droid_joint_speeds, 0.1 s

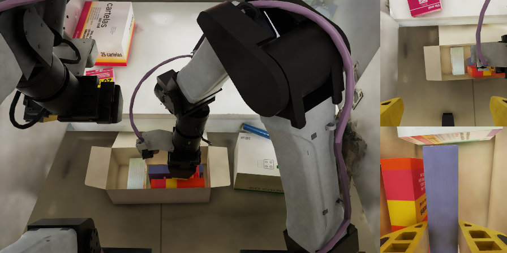R joints 36 122 60 -30 -15 -56, 235 40 76, -18 20 -96, 98 4 -18, 24. L joints 2 59 54 -65 1 2, 213 184 313, 34 -1 -94, -1 -100 1, 79. Camera -89 3 711, 57 2 -82, 2 -100 -1

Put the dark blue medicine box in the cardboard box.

[0.00, 0.00, 0.00, 0.00, 0.00, 0.00, 0.77, 0.00, 0.00, 0.00, 0.00, 0.00, 0.00, 0.16]
